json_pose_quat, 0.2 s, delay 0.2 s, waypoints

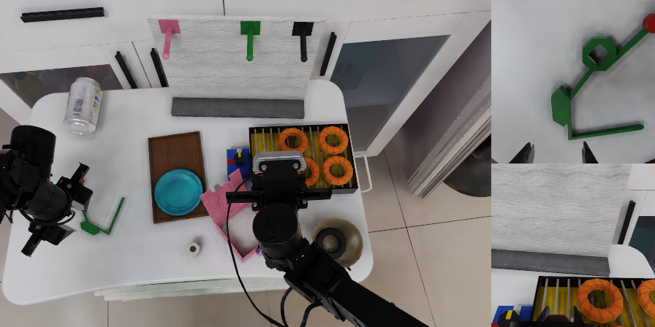R 416 -39 147, 96 3 -28, 4 -100 1, 16. L 325 327 68, 0 0 -100, 90 -43 -1, 35. Camera 158 12 761, 38 0 -93, 1 -100 0
{"right": {"position": [0.416, -0.039, 0.147], "rotation": [0.008, -0.798, -0.017, -0.602], "gripper": 0.016}, "left": {"position": [0.325, 0.327, 0.068], "rotation": [0.003, -0.846, -0.533, 0.001], "gripper": 0.035}}

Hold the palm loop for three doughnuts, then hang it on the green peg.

{"right": {"position": [0.402, -0.038, 0.175], "rotation": [0.015, -0.772, -0.019, -0.635], "gripper": 0.000}, "left": {"rotation": [0.001, -0.848, -0.530, -0.004], "gripper": 0.034}}
